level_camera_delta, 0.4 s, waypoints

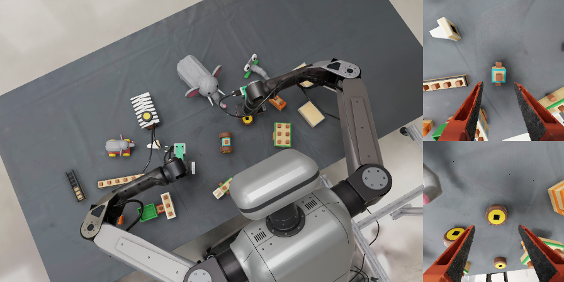R 140 1210 357, -2 100 1, 97 1 23, 73. L -116 1204 150, -1 99 17, 100 1 1, 50. Camera 1281, 0 98 21, 100 0 0

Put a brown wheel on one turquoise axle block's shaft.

R500500500500500500499 L501505501500501500501
